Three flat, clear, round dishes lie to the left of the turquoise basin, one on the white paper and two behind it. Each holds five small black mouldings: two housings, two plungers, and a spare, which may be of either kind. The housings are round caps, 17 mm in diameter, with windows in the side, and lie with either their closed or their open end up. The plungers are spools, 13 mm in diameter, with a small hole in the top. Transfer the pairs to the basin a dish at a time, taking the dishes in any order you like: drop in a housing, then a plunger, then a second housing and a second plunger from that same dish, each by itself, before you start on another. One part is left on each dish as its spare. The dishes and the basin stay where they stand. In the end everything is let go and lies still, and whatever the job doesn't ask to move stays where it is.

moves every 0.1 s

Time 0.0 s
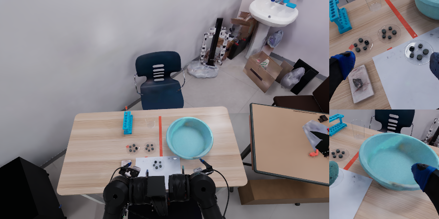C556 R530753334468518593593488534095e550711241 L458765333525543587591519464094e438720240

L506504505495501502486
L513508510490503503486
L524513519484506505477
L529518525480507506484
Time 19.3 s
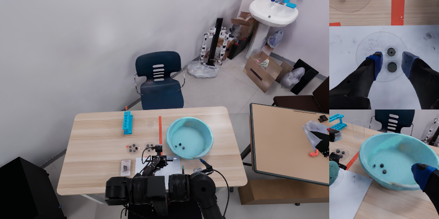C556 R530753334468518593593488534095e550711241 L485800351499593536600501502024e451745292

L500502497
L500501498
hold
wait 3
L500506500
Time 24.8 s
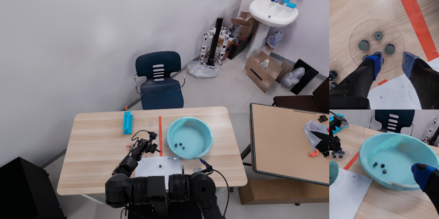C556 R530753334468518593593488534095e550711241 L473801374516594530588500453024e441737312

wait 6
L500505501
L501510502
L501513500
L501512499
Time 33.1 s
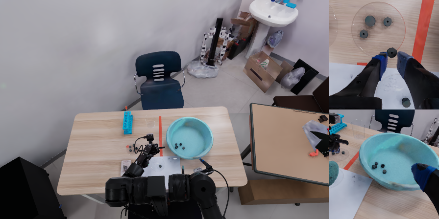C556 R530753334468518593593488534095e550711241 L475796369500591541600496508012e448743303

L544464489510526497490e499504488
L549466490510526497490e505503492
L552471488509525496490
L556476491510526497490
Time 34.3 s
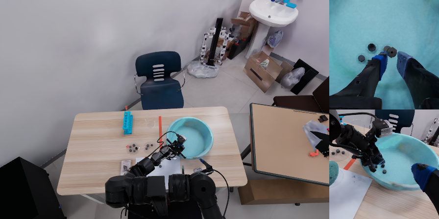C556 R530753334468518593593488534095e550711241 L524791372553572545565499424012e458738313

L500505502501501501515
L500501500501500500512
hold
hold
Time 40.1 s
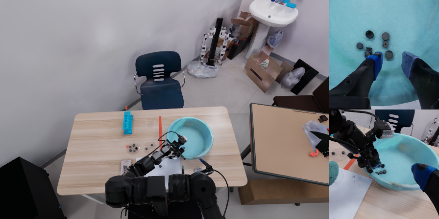C556 R530753334468518593593488534095e550711241 L522791367545581537564500423023e458737314

Le498497505
hold
L498500502
hold
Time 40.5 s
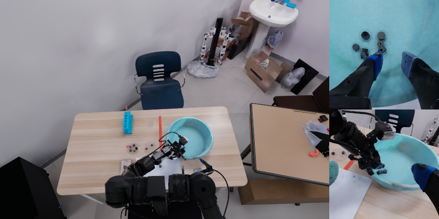C556 R530753334468518593593488534095e550711241 L523791366545581537563500422023e457736315

hold
L496489498498498500500
L491477497497496501500
L474470499497493502500
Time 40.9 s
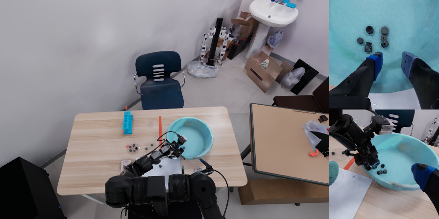C556 R530753334468518593593488534095e550711241 L520788366542583537566500424023e455736315

L458469501496490502500
L440484507495487504500
L434495510495487504500
L430509512494487504500
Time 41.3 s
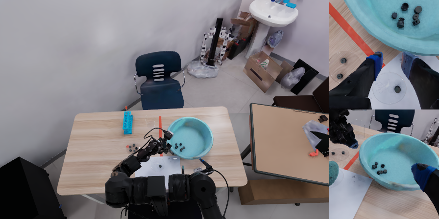C556 R530753334468518593593488534095e550711241 L495781369530587538579500438023e439736314

L429517513493486505500
L433525514493486505500
L435530514493486505500
L447534510493487504500
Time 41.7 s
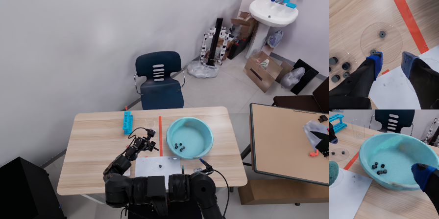C556 R530753334468518593593488534095e550711241 L469790374518592535589501454023e431734311

L462534507494489503500
L482528502496495502500
L496522499
L502511500
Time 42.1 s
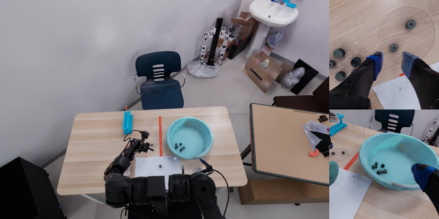C556 R530753334468518593593488534095e550711241 L461800375513594531592500461023e432734312

L502504499
hold
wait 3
L503505500
L504510501
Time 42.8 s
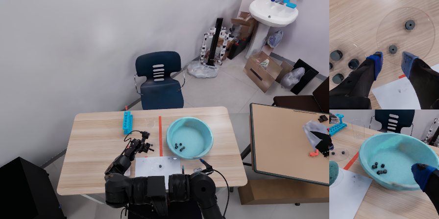C556 R530753334468518593593488534095e550711241 L461801375513594532592500460023e432735312

L503513500
L501513500
L499510499
L500508499
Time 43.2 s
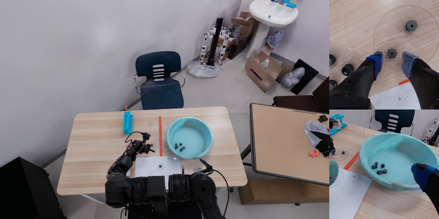C556 R530753334468518593593488534095e550711241 L462806375513594531592500460023e435735313

L500505499
L501503499
L500501500500500500484
L501500500500500500484
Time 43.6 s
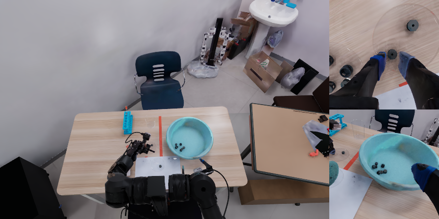C556 R530753334468518593593488534095e550711241 L462807375513594531592500460013e436735313

L500500500500500500492
hold
hold
hold
L504489499501501500490
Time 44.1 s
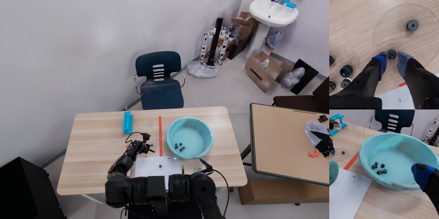C556 R530753334468518593593488534095e550711241 L462806375513594531592500460012e435735313

L507479498501502499490
L524466496503506497490
L533459493503508497490
L549457489504511495490
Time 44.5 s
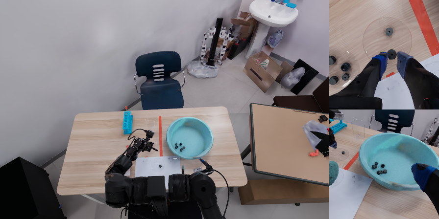C556 R530753334468518593593488534095e550711241 L471793374518593533588500453012e433735312

L557460488505513495490
L564466488505513496490
L567471489505513496490
L569484490505513495490e537503507
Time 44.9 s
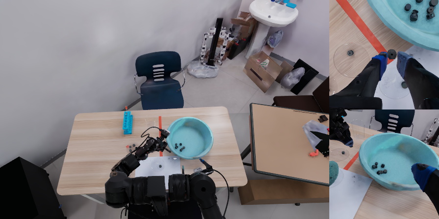C556 R530753334468518593593488534095e550711241 L496781370529589535579499438012e441735315

L568496491505512496490e542502505
L554518495503510497490
L540532499503509498490
L518534502501506500490
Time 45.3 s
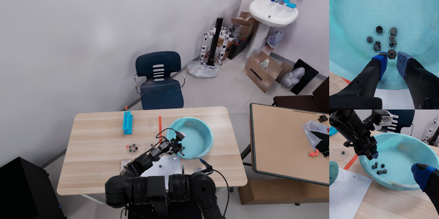C556 R530753334468518593593488534095e550711241 L518786369539585536569499427012e455735317

L506528502500504501490
L501515503500501500514
L500506501500500500514
L500501500500500500511e498497505
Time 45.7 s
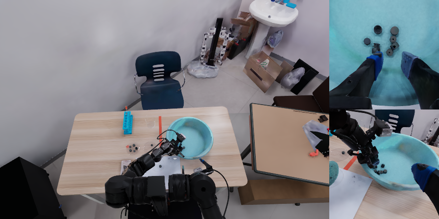C556 R530753334468518593593488534095e550711241 L519792370540585535567499426023e458735317

Le498497505
hold
L498501500
hold
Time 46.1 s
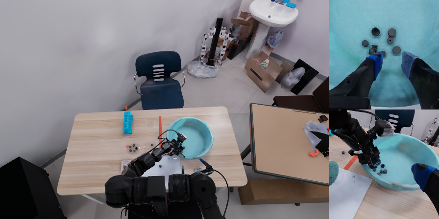C556 R530753334468518593593488534095e550711241 L519791370540584535566500425024e458734318

hold
hold
hold
L496490497
L492480496499500501500
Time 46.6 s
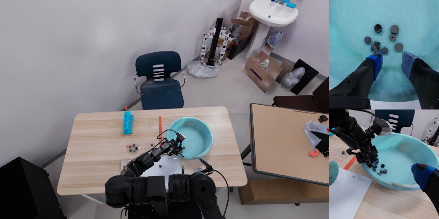C556 R530753334468518593593488534095e550711241 L517790370538585535567500426024e455734318

L478470496498500501500
L465465496498499501500
L446472502499498502500
L440480502499499502500
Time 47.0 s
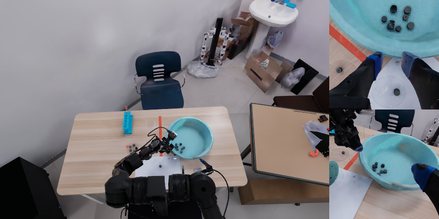C556 R530753334468518593593488534095e550711241 L500780368535588533569500427024e440734317

L434493504498498503500
L434500504498498502500
L433508504497498503500
L433511505497498503500
